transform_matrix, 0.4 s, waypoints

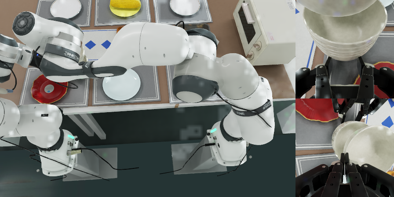R 272 298 173, 27 1 -96, 96 6 27, 4. L 323 362 42, 0 -74 -67, -100 0 1, 47. Camera -257 -12 931, 41 -2 -91, -5 -100 0
right matrix: -0.055 0.961 0.270 0.272 0.998 0.056 0.006 0.298 -0.009 0.270 -0.963 0.173; gripper: 0.004
left matrix: 0.005 -1.000 -0.005 0.323 -0.670 0.000 -0.742 0.362 0.742 0.006 -0.670 0.042; gripper: 0.047

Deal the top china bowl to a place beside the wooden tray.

right matrix: -0.082 0.963 0.258 0.266 0.997 0.081 0.015 0.299 -0.006 0.258 -0.966 0.182; gripper: 0.000
left matrix: 0.003 -1.000 0.000 0.323 -0.667 -0.001 -0.745 0.362 0.745 0.002 -0.667 0.042
